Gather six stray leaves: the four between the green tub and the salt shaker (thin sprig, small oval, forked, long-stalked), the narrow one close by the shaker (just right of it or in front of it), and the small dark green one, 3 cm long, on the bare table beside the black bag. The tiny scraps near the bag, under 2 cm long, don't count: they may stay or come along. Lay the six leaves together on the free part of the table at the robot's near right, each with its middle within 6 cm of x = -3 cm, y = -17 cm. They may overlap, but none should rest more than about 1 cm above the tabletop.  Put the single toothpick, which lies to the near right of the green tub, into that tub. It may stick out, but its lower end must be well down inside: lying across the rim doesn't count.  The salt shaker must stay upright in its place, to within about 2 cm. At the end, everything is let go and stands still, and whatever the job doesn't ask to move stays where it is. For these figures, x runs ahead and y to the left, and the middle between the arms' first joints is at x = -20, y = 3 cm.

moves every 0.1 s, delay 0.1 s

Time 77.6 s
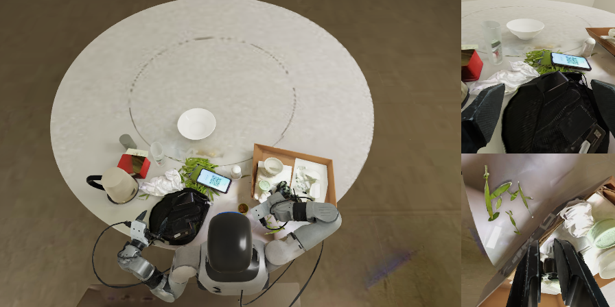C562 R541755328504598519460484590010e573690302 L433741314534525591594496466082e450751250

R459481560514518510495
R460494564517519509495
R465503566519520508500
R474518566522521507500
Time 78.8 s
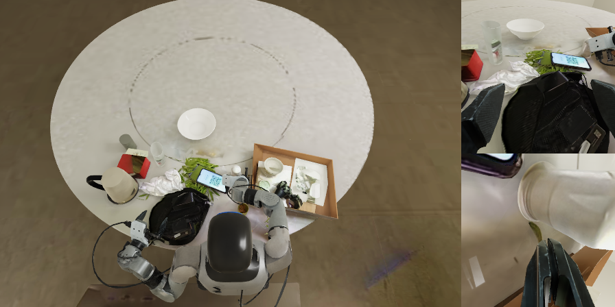C562 R520780371516575565506434575000e539724318 L433741314534525591594496466082e450751250

R504496509505502498500
R503494507504500499500
R502494505
R500494505
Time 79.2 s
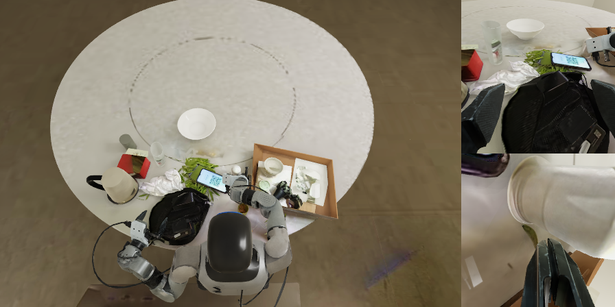C562 R521780372518573566506432573000e537725317 L433741314534525591594496466082e450751250

R500494505
R500494505
R500495504
R500495504
R500494504e498494502
R500494505
R499496503
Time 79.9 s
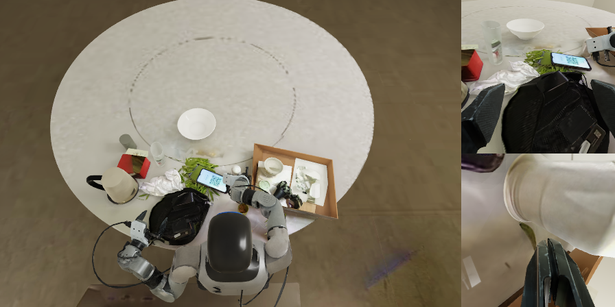C562 R521780373518572567506431572000e537725317 L433741314534525591594496466082e450751250

R501495504
R500494505
R500494505
R500493505
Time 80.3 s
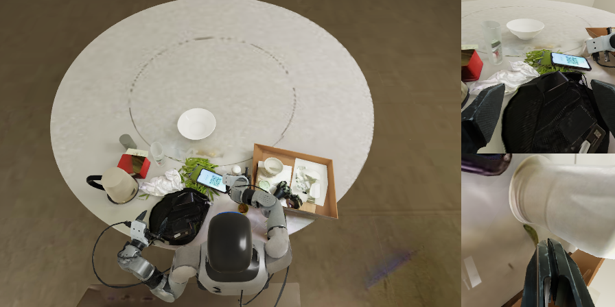C562 R521781372518572567506432573000e537724318 L433741314534525591594496466082e450751250

R500493505
R500493505
R500493505
R501493505
R500494505
R500494505
R501494505
R500494504
R499494504
R502495506
R503496507
R502496507
R503498506
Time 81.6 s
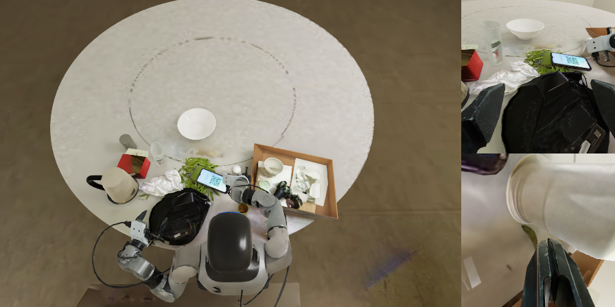C562 R521781373518572567506432573000e537725317 L433741314534525591594496466082e450751250

R503499506
R503499506
R502498506
R501499505
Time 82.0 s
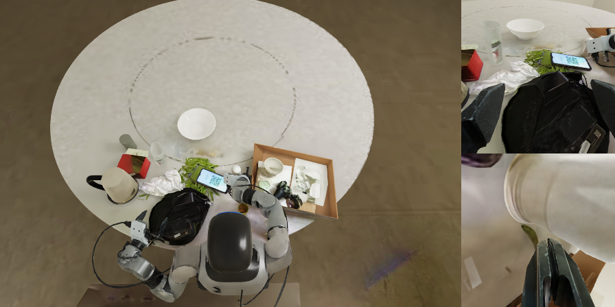C562 R522782374518572567506432573000e537725317 L433741314534525591594496466082e450751250

R501500505
R501499505
R501499505
R501500504
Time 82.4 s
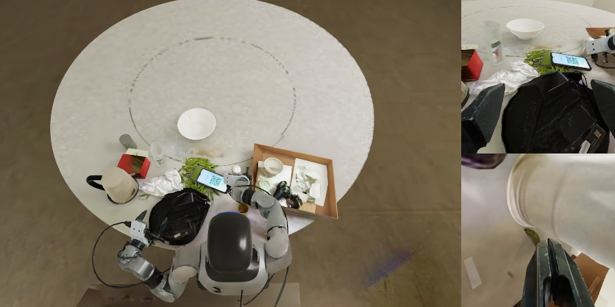C562 R522783374517572567506432573000e536726317 L433741314534525591594496466082e450751250

R501501504
R501501504
R502503503
R500500500
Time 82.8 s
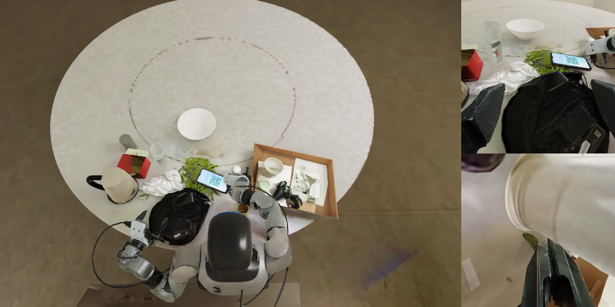C562 R522784375518571568506430571000e535727316 L433741314534525591594496466082e450751250

R500500500
hold
hold
R500502500
R500503500
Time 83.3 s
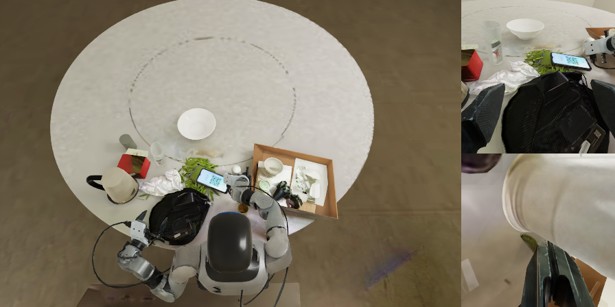C562 R522784375518571569506430571000e535727316 L433741314534525591594496466082e450751250

R500502495
R499502489
R498502481
R497502476
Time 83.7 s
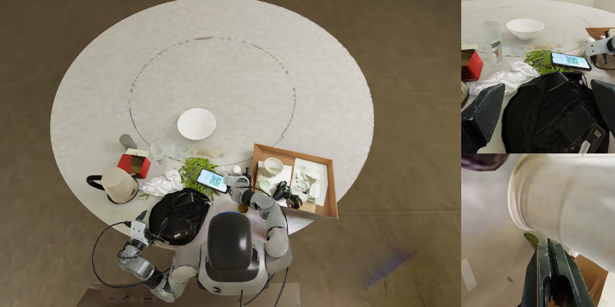C562 R522784373518570570505429570000e537727316 L433741314534525591594496466082e450751250

R496502472491498501500
R495502470482496501500
R494503470477495500500
R494503471476495499500
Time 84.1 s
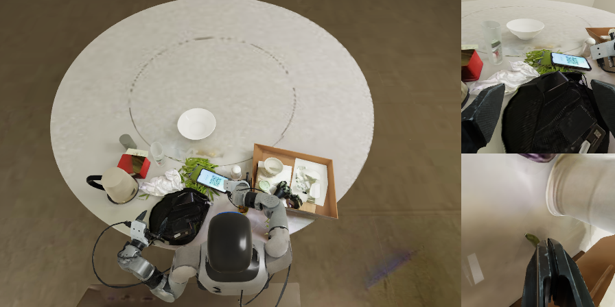C562 R521784364516579559502440580000e540724318 L433741314534525591594496466082e450751250

R496502475476495499500
R498502478475495499500
R498495486476494500500
R499487493476495500500
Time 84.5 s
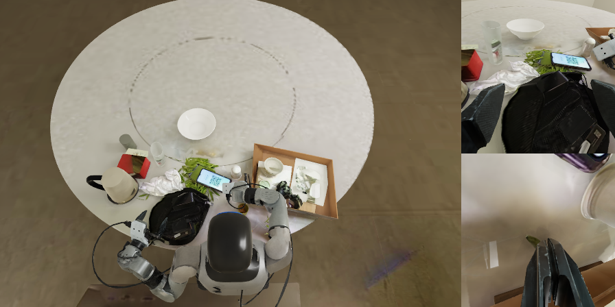C562 R519784356514593534495467594000e539717320 L433741314534525591594496466082e450751250

R503482499478495499524
R506479502479496499524
R504485503487496499515
R503490506496498500500
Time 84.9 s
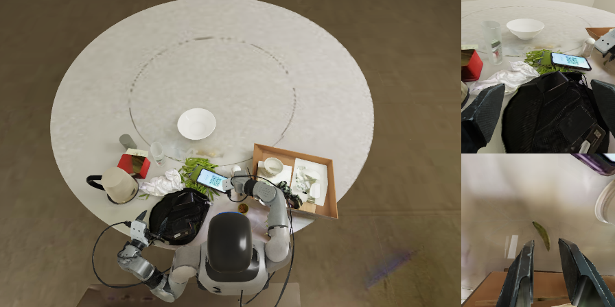C562 R520780354514598510490491599023e537711321 L433741314534525591594496466082e450751250

R501494506
R500494507
R501494507
R501494507
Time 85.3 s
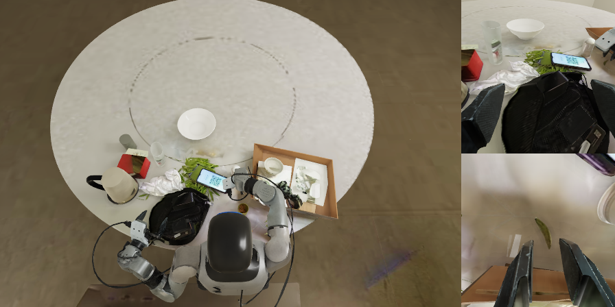C562 R521779354514599507489495599024e537710321 L433741314534525591594496466082e450751250

R501494507
R501494507
R501494507
R500495506
R500497504
R500498503
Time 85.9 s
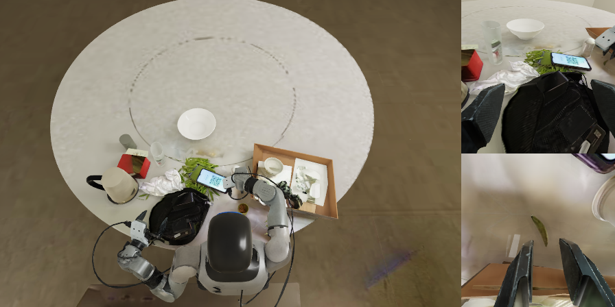C562 R521778355514599508489493599024e537710321 L433741314534525591594496466082e450751250

R500498502
R500498502
R500499502
R499499502
R499499502
R500499502
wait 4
R500501500498497499500
R500503499497494499500
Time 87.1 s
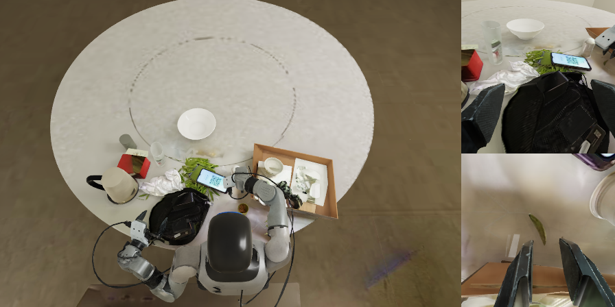C562 R521778356514599508488493599024e537710321 L433741314534525591594496466082e450751250

R501504499496493499500
R501505499496494499500
R501507498496495499500
R501508497497495499500
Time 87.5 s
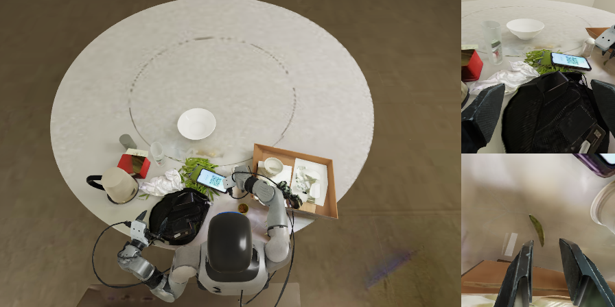C562 R521779356514599506480497598024e536711321 L433741314534525591594496466082e450751250

R502508498497495499500
R502507498497496498500
R502507498498498499500
R502507498
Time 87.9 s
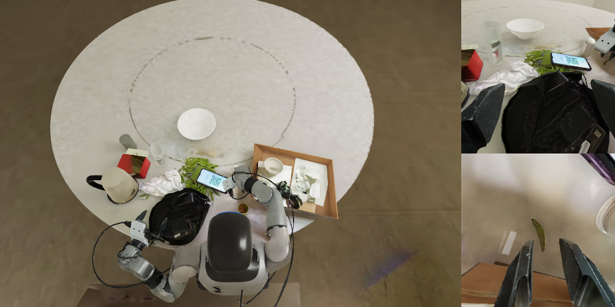C562 R520781356515599504475500597024e535713321 L433741314534525591594496466082e450751250

R502507498
R502506499
R501507499
R501508499
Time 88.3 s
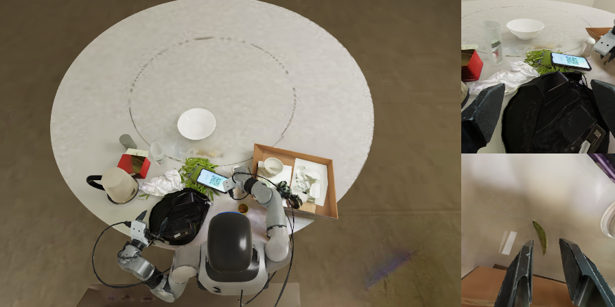C562 R521782355515599504476500597024e535714320 L433741314534525591594496466082e450751250

R501508499
R502508499
R501508499
R501506499
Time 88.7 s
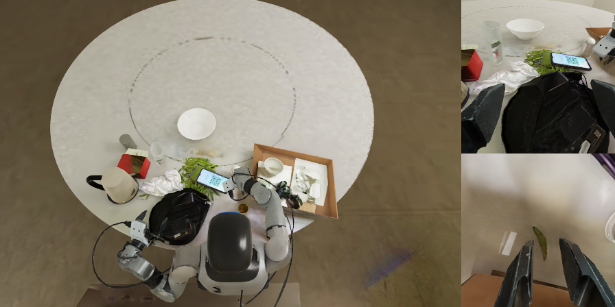C562 R521784356515599504476500597024e534715320 L433741314534525591594496466082e450751250

R500500500
R500500500500500500500
hold
hold
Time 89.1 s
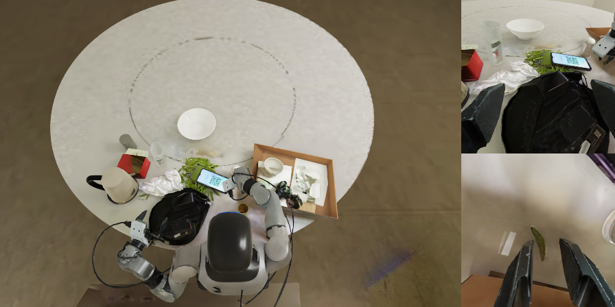C562 R520784356515599504476499597024e534716320 L433741314534525591594496466082e450751250

R500502499
R500503500
R500503499500500500495
R501503499500500500495
R501503498499500500494
R501503498499500500494
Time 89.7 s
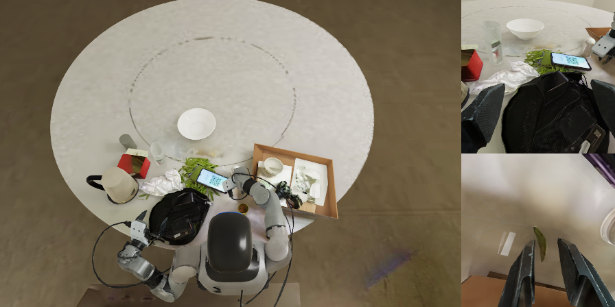C562 R520784356514599505476499597019e534716320 L433741314534525591594496466082e450751250

R502503498499500500494
R501503498499500499494
R501503498500500500495
R501503499500500500495
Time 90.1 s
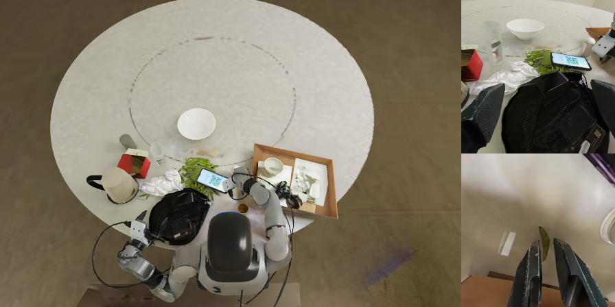C562 R520784357514599505476499597010e534716320 L433741314534525591594496466082e450751250

R501503497499500500495
R501503497499500500495
R500503497499500500495
R500503497499500500495
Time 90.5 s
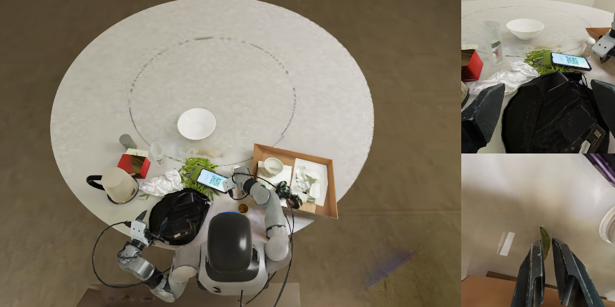C562 R520784357514599505475498597009e534716320 L433741314534525591594496466082e450751250

R500499497499500499507
R499495497
R492487499
R486480503
R488486502
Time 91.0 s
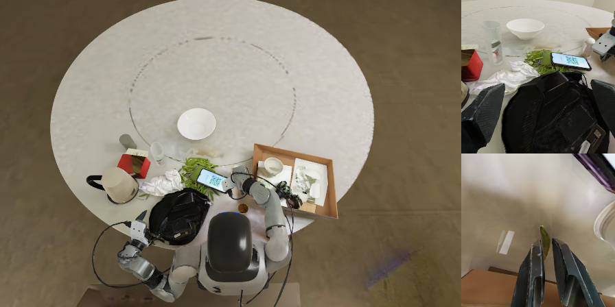C562 R518780357516599506474499597009e533714320 L433741314534525591594496466082e450751250

R494494500
hold
hold
hold
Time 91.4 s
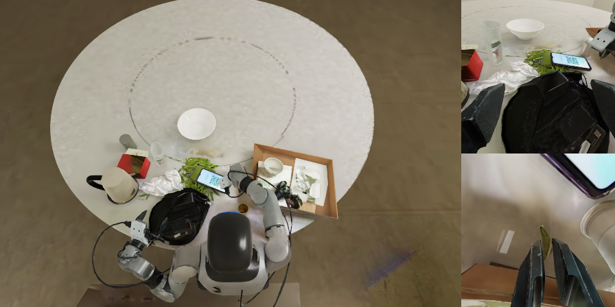C562 R517779357516599505475499597009e531712320 L433741314534525591594496466082e450751250

hold
R493493495499501502500
R486486492498500502500
R480472482498500503500
R478464475497500503500
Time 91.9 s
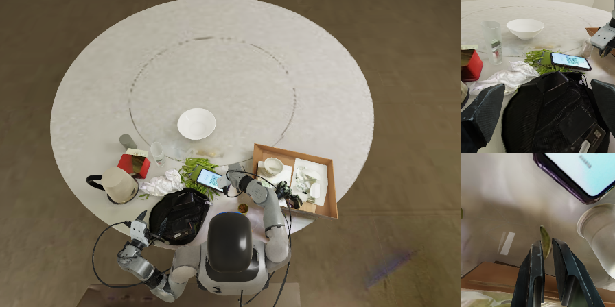C562 R514775356514599505475499597009e532709320 L433741314534525591594496466082e450751250

R486457461495501504500
R496455453494501504500
R516462446493503503500
R528472443492503502500
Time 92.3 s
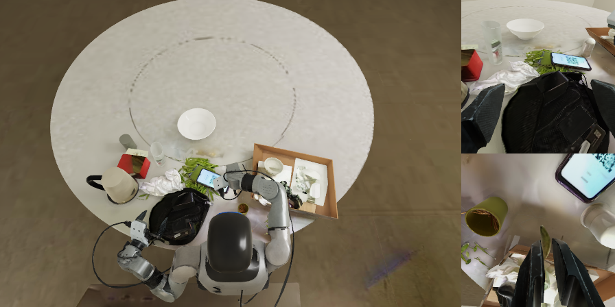C562 R512758345510599502478501598009e538695320 L433741314534525591594496466082e450751250

R541487444493503501500
R546496447495503501500
R549511451497503500500
R550521454498504499500
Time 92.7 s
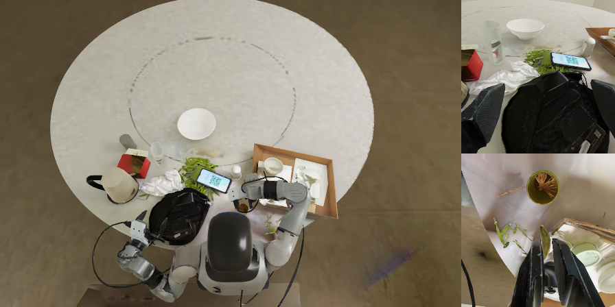C562 R530753326508600495487506599009e558690313 L433741314534525591594496466082e450751250

R548532460500505499500
R547538465502506498500
R542544474503507497500
R538547482504507496500
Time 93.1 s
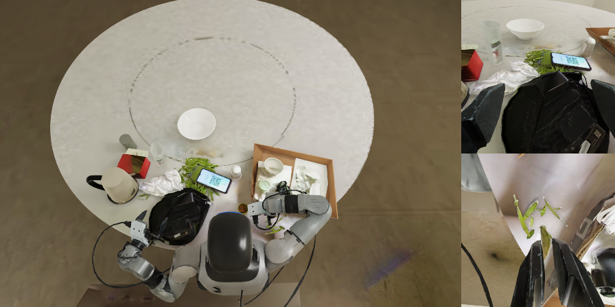C562 R549766314511599494499506600009e572696305 L433741314534525591594496466082e450751250

R530544494505507497500
R526539500503507497500
R520529506502506498500e502511500
R516523506501504498500
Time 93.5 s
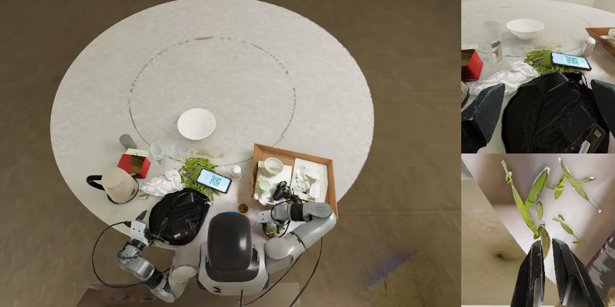C562 R558778313514599497507502600009e577702302 L433741314534525591594496466082e450751250

R509514501
R504508499
R500504496
R500503495
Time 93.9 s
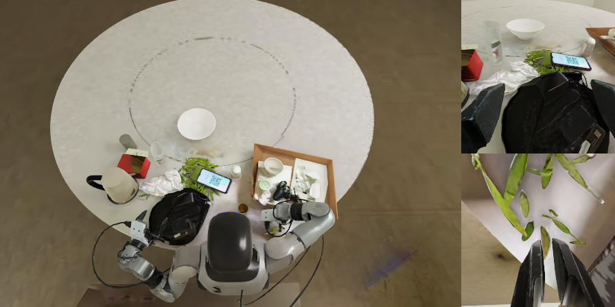C562 R561782315516599498510500600009e576704303 L433741314534525591594496466082e450751250

R499503495
R499503495
R500503495498500501514
R499503495498500501510
R500503495498499501505
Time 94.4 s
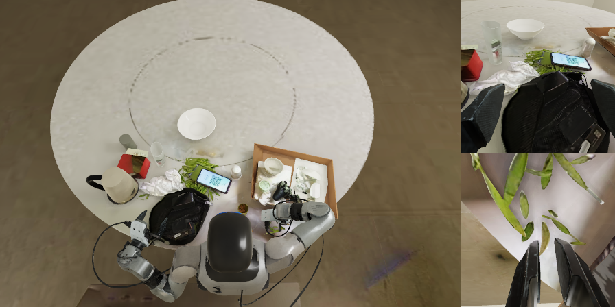C562 R561782315515599498510501599019e576704303 L433741314534525591594496466082e450751250

R500502495
R500502495
R500502496
R500502496
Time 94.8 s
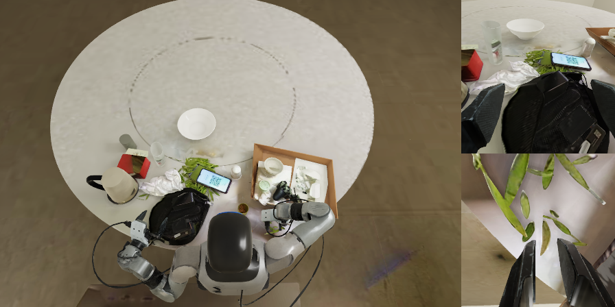C562 R561782315516599498510501600019e576704303 L433741314534525591594496466082e450751250

R500502496
R499502496
R500502496
R500502496
R499502496
R500502496
R500502496
R499502496
R500502496
R500502496
R499502496
R500502496
R500502496
R499502496
R500502496
R500502496
R499502496
R500502496
R500502496
R500502496
R500502496
R500502496
R499502496
R499501497
hold
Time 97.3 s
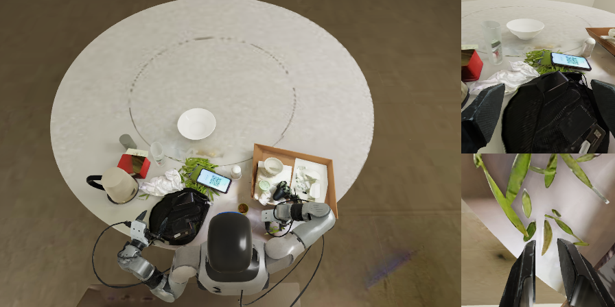C562 R561782314516599497510501600019e577704302 L433741314534525591594496466082e450751250

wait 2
R493493497501505504500
R486486496502509508500
R472483494503517515500
R461483495505522520500
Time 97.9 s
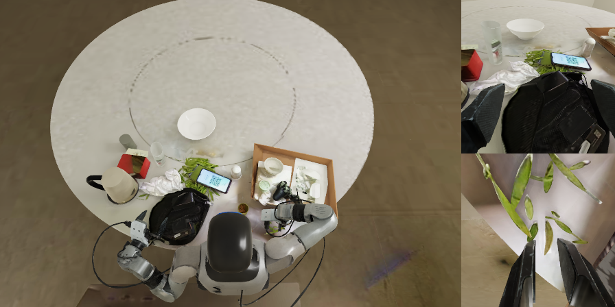C562 R558779313507600499519500598019e578703300 L433741314534525591594496466082e450751250

R449490498508528524505
R440497501510531526505
R439500504510532523500
R442499507511531520500
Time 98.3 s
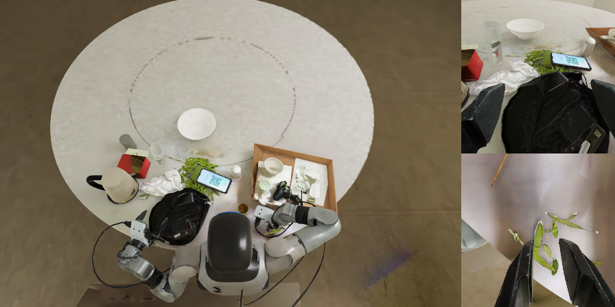C562 R543778312485598510548499588023e580704297 L433741314534525591594496466082e450751250

R452498507509527515500
R461497506508524512500
R471496505506518508500
R478496503505514506500
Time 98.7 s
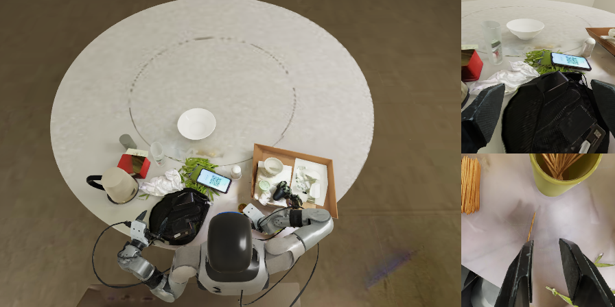C562 R526779314474593527572500570023e578713300 L433741314534525591594496466082e450751250

R488497502503508503500
R494498500501504502500
R497498499
R497498498
